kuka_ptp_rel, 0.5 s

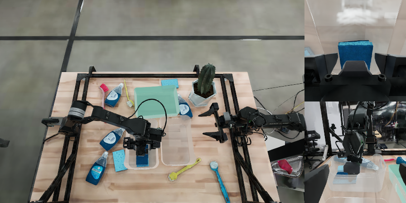R joints 2 5 1 5 -5 3, -23 -215 211, -11 99 3, 99 12 -4, 80. L joints -8 122 86 -53 13 81, -98 70 34, -24 0 -97, 0 -100 0, 71. Camera -297 13 1043, 42 0 -91, 0 -100 0

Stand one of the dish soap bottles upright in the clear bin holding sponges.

L: PTP_REL {A1 -0.79, A2 -7.50, A3 3.77, A4 -11.12, A5 0.08, A6 -0.86}
L: GRIP(71.7)
